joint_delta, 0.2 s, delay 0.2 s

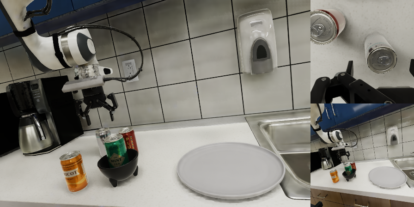R joints 2 11 18 -122 -5 135 0, 542 186 134, 3 1 -100, -33 94 0, 88. Camera -40 -265 293, 92 35 -17, 32 -93 -19

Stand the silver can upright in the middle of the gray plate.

R506513502525498473507499
